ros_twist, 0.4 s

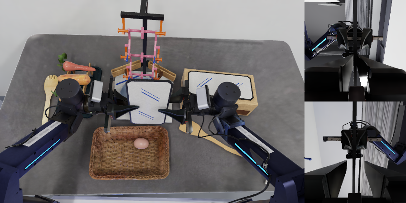R 296 -40 290, -2 100 0, -100 -2 -1, 29. L 297 37 282, 1 -100 0, 100 1 -1, 4. Camera -3 5 860, 48 -3 -88, 2 -100 4

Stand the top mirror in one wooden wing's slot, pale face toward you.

right_twist: {linear: {x: 0.025, y: -0.134, z: -0.009}, angular: {x: 0.00, y: 0.18, z: -0.15}}
right_gripper: {position: 0.071}
left_twist: {linear: {x: 0.008, y: 0.064, z: 0.003}, angular: {x: -0.04, y: -0.14, z: 0.07}}
left_gripper: {position: 0.000}
